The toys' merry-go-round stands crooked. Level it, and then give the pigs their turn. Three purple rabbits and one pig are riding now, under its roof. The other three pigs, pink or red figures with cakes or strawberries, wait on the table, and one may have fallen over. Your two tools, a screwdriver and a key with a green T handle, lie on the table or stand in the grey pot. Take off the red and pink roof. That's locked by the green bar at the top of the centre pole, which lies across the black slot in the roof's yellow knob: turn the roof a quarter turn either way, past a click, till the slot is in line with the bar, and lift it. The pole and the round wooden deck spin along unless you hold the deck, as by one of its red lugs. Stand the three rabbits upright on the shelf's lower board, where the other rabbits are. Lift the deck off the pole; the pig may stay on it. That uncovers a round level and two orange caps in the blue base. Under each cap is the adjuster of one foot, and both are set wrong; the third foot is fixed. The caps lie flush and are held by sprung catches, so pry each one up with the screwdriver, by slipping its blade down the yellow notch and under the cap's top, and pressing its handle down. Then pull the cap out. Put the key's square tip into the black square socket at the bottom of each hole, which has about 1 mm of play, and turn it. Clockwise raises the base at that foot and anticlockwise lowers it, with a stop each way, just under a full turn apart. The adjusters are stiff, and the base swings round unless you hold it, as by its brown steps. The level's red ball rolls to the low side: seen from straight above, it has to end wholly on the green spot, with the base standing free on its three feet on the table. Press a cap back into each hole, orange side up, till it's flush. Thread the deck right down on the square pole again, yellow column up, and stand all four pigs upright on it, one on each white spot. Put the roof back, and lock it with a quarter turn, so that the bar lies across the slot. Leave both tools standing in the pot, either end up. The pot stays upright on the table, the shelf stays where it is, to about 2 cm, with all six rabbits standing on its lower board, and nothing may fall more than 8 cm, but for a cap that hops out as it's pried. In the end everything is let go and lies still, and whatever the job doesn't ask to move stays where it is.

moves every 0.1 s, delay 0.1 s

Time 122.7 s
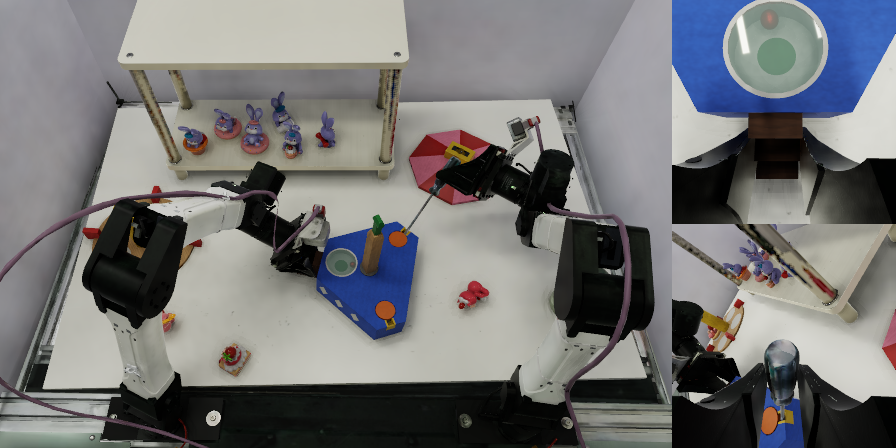C558 R551696405423507563548572550024 L489728368578559481478497402032

R496507499
R497507499
R497508500496498502490
R497509502494496505490
R499511504492495506490
R500507507493495507490
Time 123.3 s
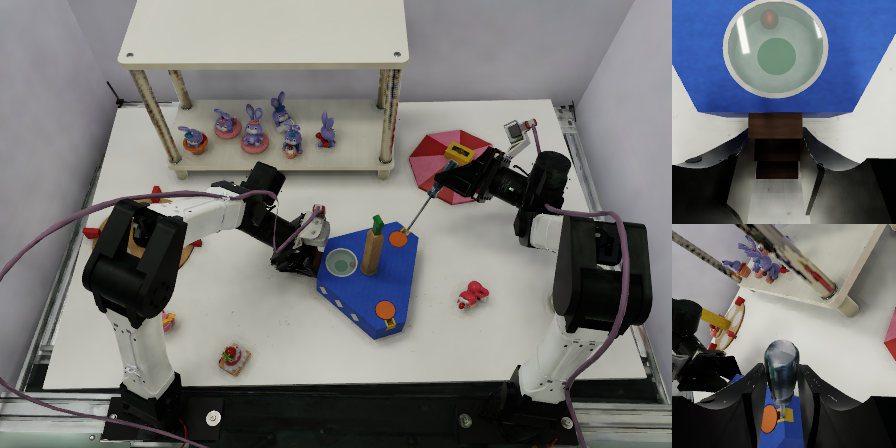C558 R551699405422508562545576547024 L489728368578559481478497402032

R501505508493495507490
R502506508492496508490
R503507508490497509490
R503507508489497510490
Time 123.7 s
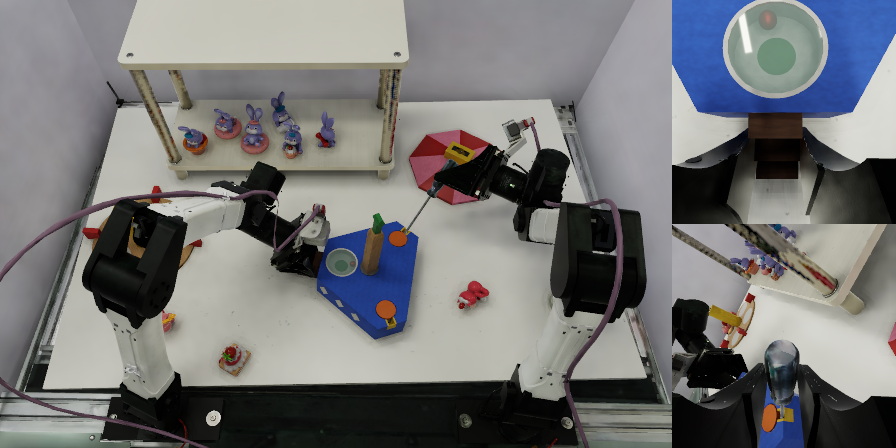C558 R551701407418506557538580546024 L489728368579559481479496402032

R504509508488498511490
R505511508486499512490
R505513507484500512490
R505514507484499512490
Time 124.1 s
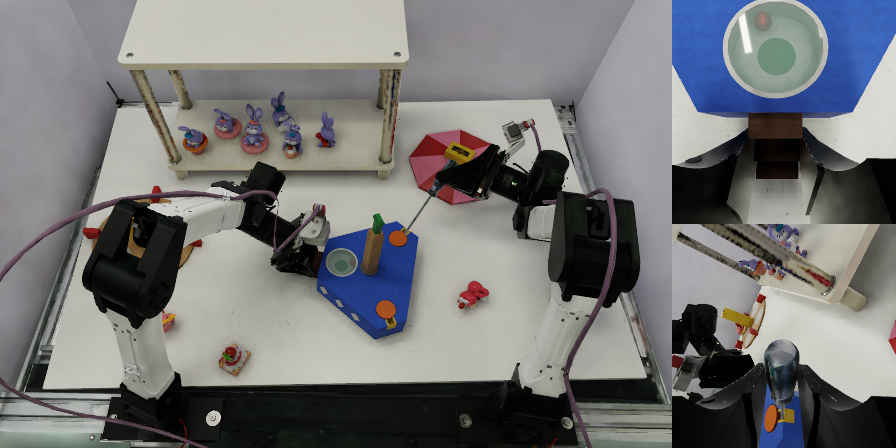C558 R552704409417503555529587540024 L489728368579559481479496402032

R505515507483499512490
R505516507482500513490
R505518506481500513490
R504518505481500513490
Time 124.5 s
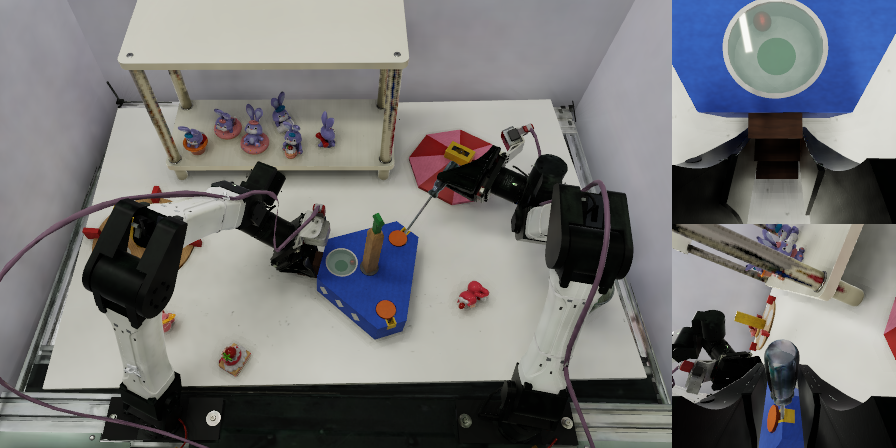C558 R554708411416501555520593530024 L489728368578559481479497402032

R502517505483499513490
R502516505485499512490
R503514505489499510490
R502511505492499507490
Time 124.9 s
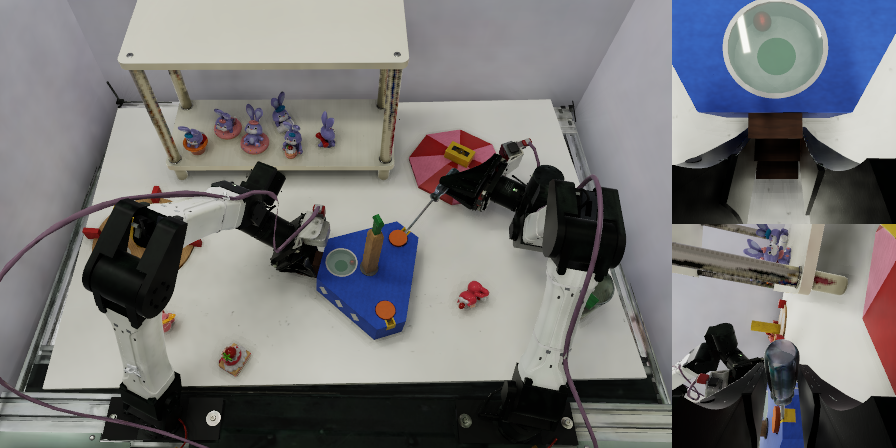C558 R555716413417500556508599512024 L489728368578559481478497402032

R501505504497499504490
R500500503
R500496503
R500496503503499499490
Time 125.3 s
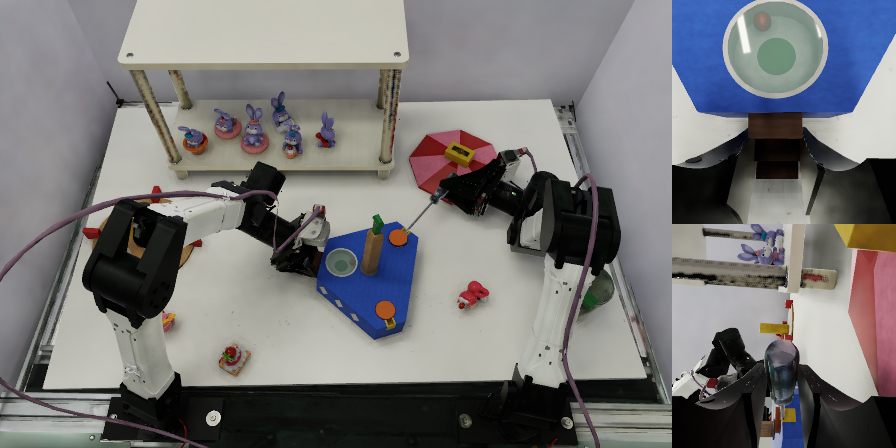C558 R556718413417500556504600507024 L489728368578559481478497402032

R504496507502499499490
R509496511501498499490
R512493515
R513490515501499498490
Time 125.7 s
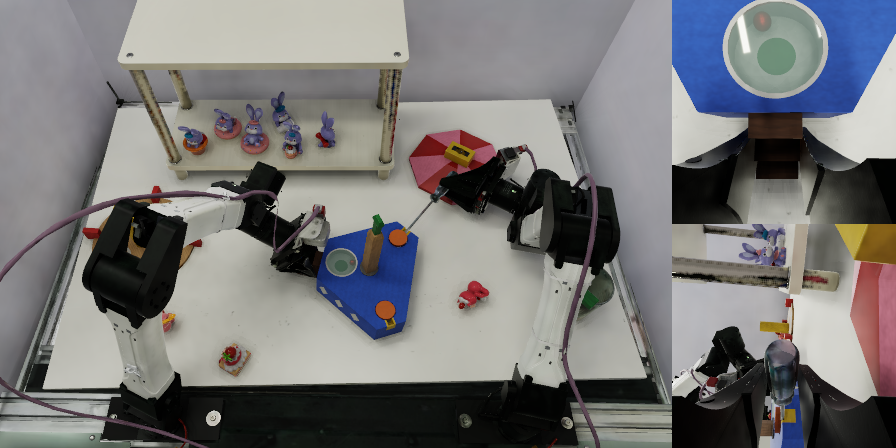C558 R555717414415500553504600508024 L489728369578559481478498402032

R514482514503501496490
R517472515506503495490
R518466516508505494490
R518459516512506494490
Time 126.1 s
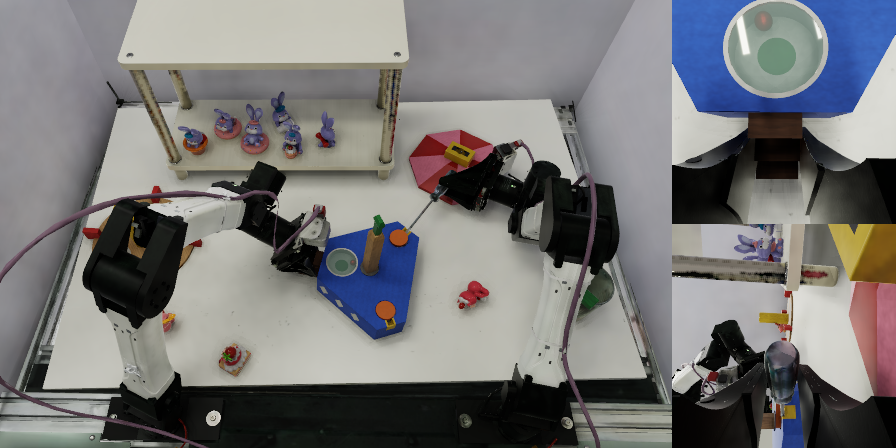C558 R555718414413502549506600506024 L490728369579559481478498402032

R518460516512507495490
R518464515510507497490
R510472509506504498490
R503478505504501499490
